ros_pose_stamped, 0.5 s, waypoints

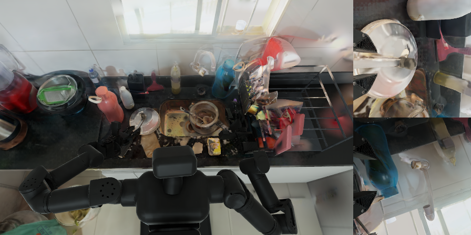R 447 -315 268, 98 17 -10, 15 -32 94, 56. L 405 227 68, 70 -44 -56, -39 -89 21, 39. Camera -101 -14 1185, 46 -1 -89, -2 -100 0
right_pose: {position: {x: 0.4473, y: -0.3149, z: 0.2680}, orientation: {x: 0.569, y: 0.477, z: 0.579, w: 0.337}}
right_gripper: {position: 0.0562}
left_pose: {position: {x: 0.4053, y: 0.2269, z: 0.0681}, orientation: {x: 0.873, y: -0.134, z: 0.431, w: 0.187}}
left_gripper: {position: 0.0387}

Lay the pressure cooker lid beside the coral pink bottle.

right_pose: {position: {x: 0.4472, y: -0.3151, z: 0.2677}, orientation: {x: 0.569, y: 0.477, z: 0.579, w: 0.337}}
left_pose: {position: {x: 0.3884, y: 0.2396, z: 0.1040}, orientation: {x: 0.869, y: -0.129, z: 0.436, w: 0.194}}
left_gripper: {position: 0.0402}
